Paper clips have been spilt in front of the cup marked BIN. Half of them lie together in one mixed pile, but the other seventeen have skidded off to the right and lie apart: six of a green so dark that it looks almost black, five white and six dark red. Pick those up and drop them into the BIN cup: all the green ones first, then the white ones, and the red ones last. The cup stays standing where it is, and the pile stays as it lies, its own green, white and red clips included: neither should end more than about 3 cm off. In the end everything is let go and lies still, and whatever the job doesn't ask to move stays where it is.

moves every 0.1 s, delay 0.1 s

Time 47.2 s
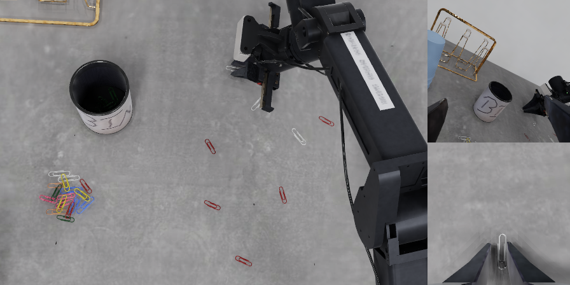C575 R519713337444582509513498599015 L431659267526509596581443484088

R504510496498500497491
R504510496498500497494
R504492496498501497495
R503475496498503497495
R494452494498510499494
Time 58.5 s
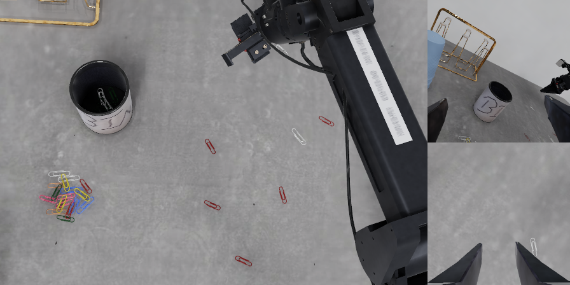C575 R525686342476591534579498561031 L431659267526509596581443484088

R532550510496488498500
R521551507497490499500
R507540504499492500500
R499531502500495502500
R497520501500497502500
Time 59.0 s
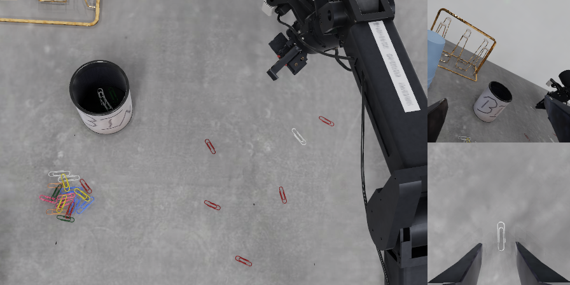C575 R539709345477594525570498572031 L431659267526509596581443484088

R496515502
R497512501
R497512500
R498512498
R499511497
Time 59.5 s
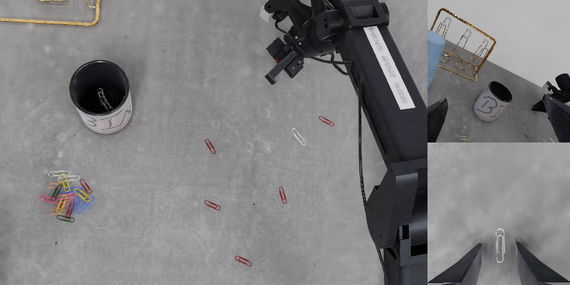C575 R538713347475593526569498573031 L431659267526509596581443484088

R499511496
R499512496
R499511496
R500511495
R500511495
R500511495
R499511495498500500491
